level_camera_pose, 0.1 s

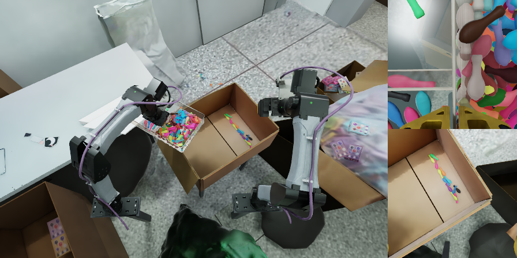R 291 660 424, -1 85 52, 100 0 3, 92. L -158 796 453, 14 97 20, 85 -1 -53, 2. Camera 988, -2 89 46, 100 2 0
R573665356499585552600500503092 L461699363514597520585499447002

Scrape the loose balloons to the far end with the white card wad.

R571666352496588548600501506093 L480700362518597519573500432000
